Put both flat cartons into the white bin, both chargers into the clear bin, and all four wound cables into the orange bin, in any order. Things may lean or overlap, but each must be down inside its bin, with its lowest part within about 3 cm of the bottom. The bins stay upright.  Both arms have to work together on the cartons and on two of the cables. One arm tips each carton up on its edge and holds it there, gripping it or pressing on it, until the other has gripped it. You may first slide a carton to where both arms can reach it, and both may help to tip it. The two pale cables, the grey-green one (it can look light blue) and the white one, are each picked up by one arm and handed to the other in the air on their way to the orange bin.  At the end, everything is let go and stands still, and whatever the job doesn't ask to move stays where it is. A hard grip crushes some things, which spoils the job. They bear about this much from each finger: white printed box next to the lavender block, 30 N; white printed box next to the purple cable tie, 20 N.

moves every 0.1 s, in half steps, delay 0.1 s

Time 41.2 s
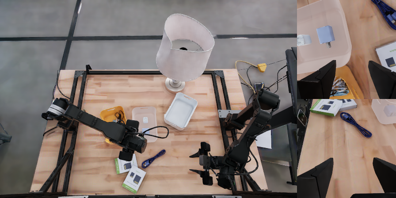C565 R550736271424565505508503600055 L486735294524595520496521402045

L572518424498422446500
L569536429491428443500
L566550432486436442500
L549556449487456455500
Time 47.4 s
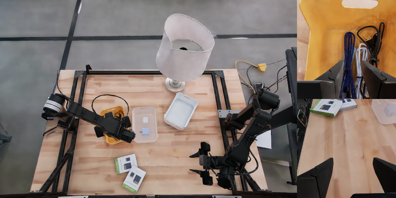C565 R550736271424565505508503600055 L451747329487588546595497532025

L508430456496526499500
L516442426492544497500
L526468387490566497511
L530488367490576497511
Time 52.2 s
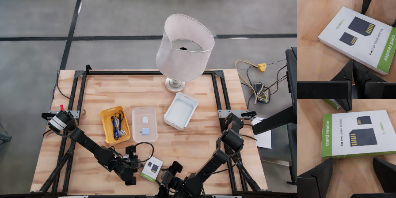C565 R513759259439572533550503586055 L493758270568574500503498400000

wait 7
L502500497
L505500496
L505502496
L508502496
L504500498
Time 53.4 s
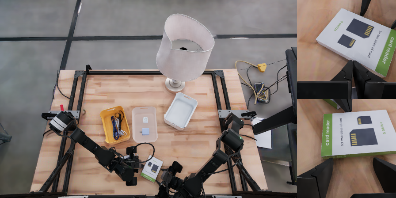C565 R513759259439572533550503586055 L494758269568574500503498400000

L507498498
L505500496
L508500496
L508502496
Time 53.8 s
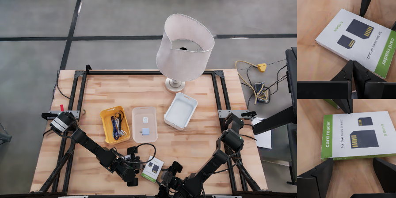C565 R513759259439572533550503586055 L495758269567574501503498400000

L505500496
L505500496
L506500495
L500500500
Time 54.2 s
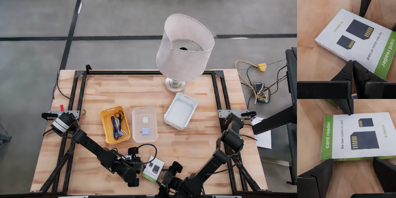C565 R513759259439572533550503587055 L496758268567574501503499400000

L500500500
hold
hold
hold
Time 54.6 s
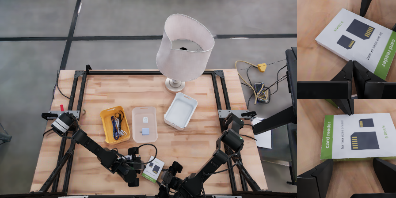C565 R513759259439572533550503587055 L496758269567574501503499400000

L501498498
L504496498
L504490495502500501500
L504486498502500504500
L504476498504500505500
L504470498502500507500
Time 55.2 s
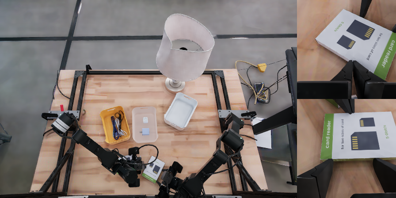C565 R513759259439572533550503587055 L496756269565576503503501400000

L508462496502500507500
L510464493502500507500
L513466492505500506500
L514466491504500508500
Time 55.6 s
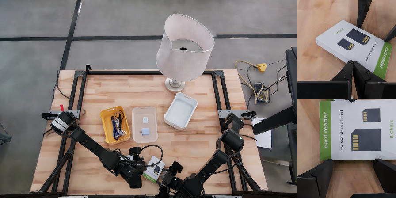C565 R513759259439572533550503587055 L499749267562578504503503400000

L518470489504500508500
L521474488504500508500
L521480488506500509500
L522482487506500509500
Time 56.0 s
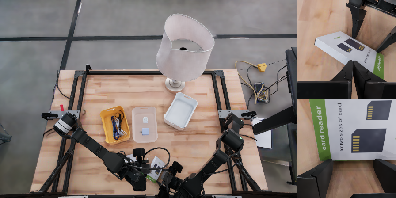C565 R513759259439572533550503587055 L503743265558581507503506400000

L524488485506500509500
L525490484504500508500
R514490505500486500496 L524496488504500508500
R528486513503474500495 L521500488504500508500
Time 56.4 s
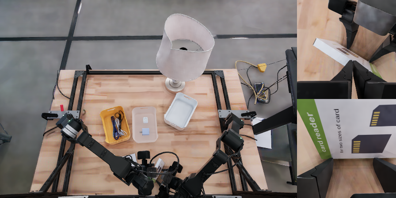C565 R513759261438572532549503587054 L508741261554584509503509400000

R545472524503442500492 L513500492504500505500
R556460535503420500494 L508502496
R544456548506406499500 L503504500
R527454551504404501500
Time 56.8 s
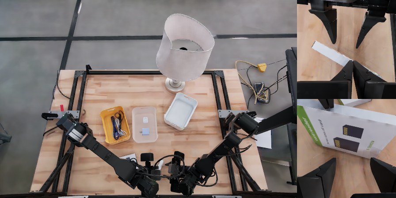C565 R522751267431572500502501600046 L510740260552585510502510401000

R510458550506402499500 L497504500
R496458545506402502500
R486458532506404499500 L499504502
R480456523506406499500
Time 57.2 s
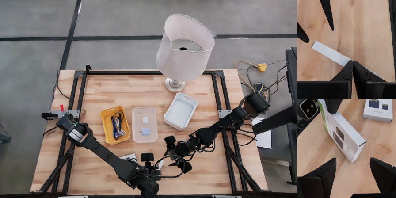C565 R521742278445573459440499580046 L510741260552585510502510401000

R481464506503426500500
R486474499502446501500
R494488495501474498500
R500494497500492500500
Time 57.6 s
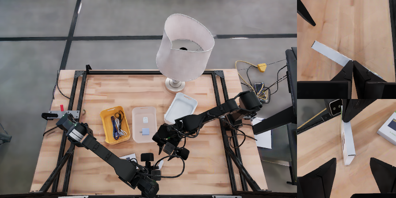C565 R518737279465574442414499550046 L510741260552585510502510401000

R504500495
R502502497
R501498496
R502498497
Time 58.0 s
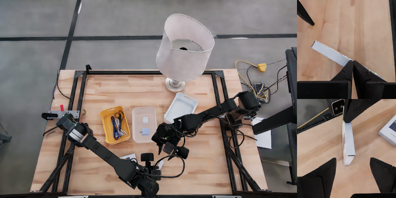C565 R519737279465574442414499551046 L510741260552585510502510401000

R501498496
hold
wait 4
R496508495500500500495
R493514490500500500495
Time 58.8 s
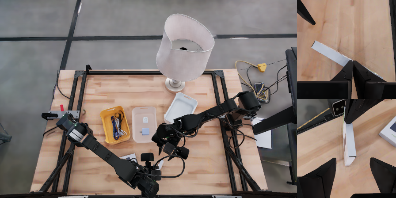C565 R518737278465573442414499551045 L510741260552585510502510401000

R487528478500500500485
R481538468500500500487
R483532472500500500492
R489522482
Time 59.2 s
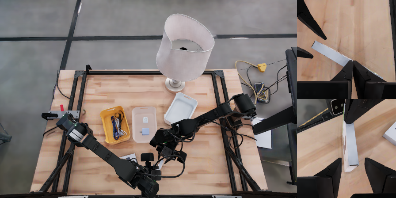C565 R516744273465574442413499550030 L510741260552585510502510401000

R494510491500500500487
R496504495498500499487
R497502498500500500483
R500504497500500500489
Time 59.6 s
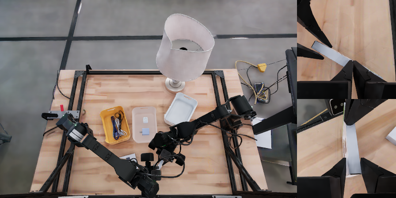C565 R515745272465573442414499550014 L510741260552585510502510401000

R501502498500500500494
hold
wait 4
L492492504502500501500
L488482506
